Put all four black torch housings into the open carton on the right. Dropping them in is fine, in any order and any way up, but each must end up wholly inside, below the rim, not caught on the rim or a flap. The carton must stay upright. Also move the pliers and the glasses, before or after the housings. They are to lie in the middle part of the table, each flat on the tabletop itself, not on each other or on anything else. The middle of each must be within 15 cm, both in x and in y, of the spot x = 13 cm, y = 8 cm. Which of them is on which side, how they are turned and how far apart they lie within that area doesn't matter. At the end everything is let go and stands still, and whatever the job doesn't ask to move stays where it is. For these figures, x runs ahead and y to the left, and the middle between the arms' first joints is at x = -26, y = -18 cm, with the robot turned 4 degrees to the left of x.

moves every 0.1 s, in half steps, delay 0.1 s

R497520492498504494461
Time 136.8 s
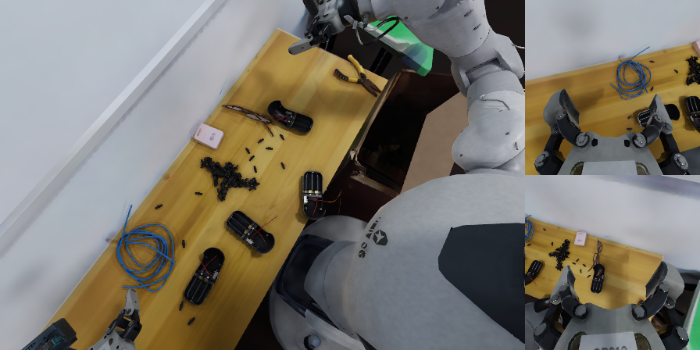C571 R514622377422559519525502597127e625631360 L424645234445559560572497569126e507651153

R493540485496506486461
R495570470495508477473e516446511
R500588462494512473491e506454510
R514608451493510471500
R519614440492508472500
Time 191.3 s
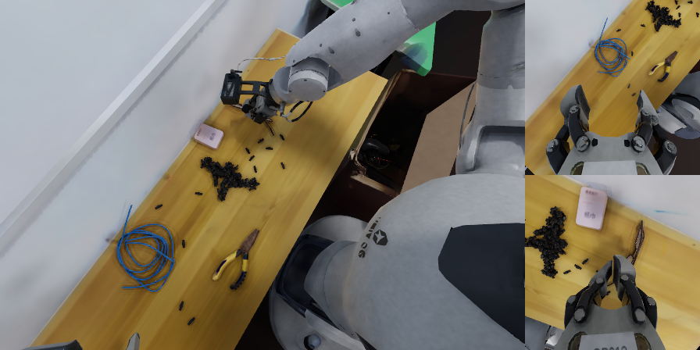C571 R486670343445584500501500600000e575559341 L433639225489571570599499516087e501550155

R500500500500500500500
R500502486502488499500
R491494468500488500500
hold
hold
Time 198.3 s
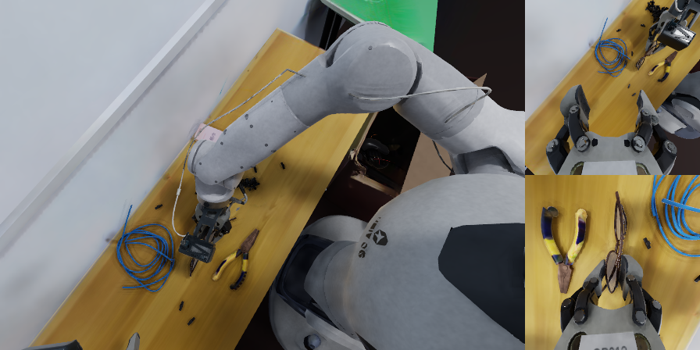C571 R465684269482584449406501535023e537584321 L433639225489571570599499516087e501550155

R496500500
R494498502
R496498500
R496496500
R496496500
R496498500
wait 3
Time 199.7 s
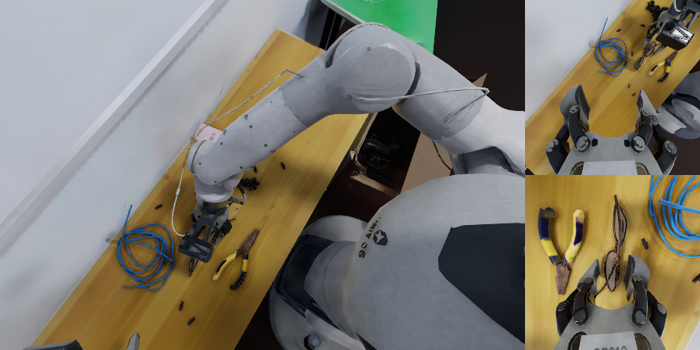C571 R464683270482584450406501535050e538582321 L433639225489571570599499516087e501550155

R500404500
R501378502
R496394500
R498426501e523474514
R501466502e511494517
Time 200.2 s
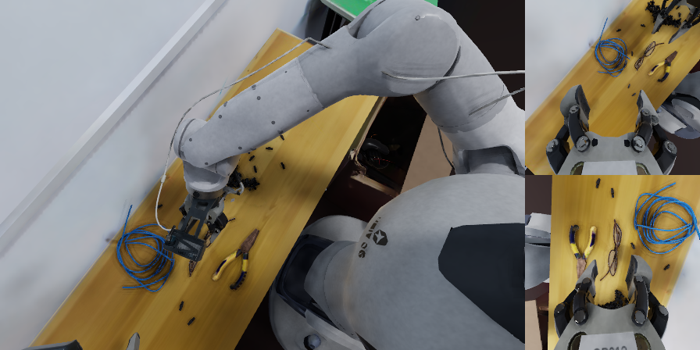C571 R464661270482585450406500535052e543572320 L433639225489571570599499516087e501550155

R501484497
R502498496
hold
hold
hold
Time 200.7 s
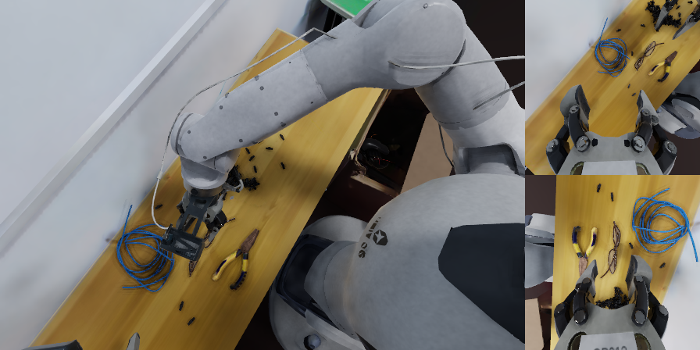C571 R464659270481584450406500535052e544572322 L433639225489571570599499516087e501550155

hold
hold
hold
hold
hold
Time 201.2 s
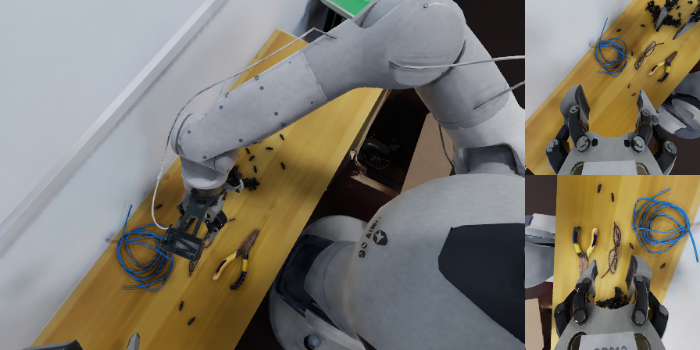C571 R464659269481584449406501535052e544572322 L433639225489571570599499516087e501550155

hold
hold
hold
hold
hold
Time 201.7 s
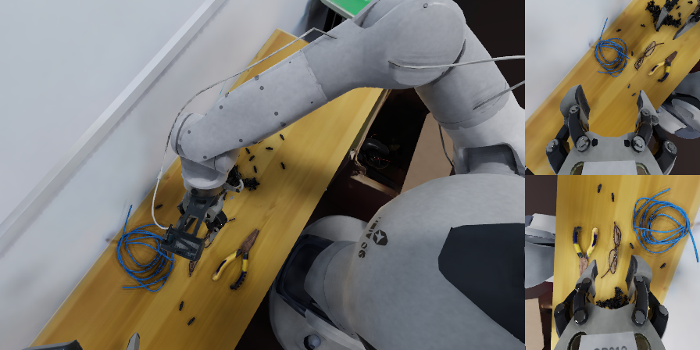C571 R464659269481584449406501535052e544572322 L433639225489571570599499516087e501550155

done
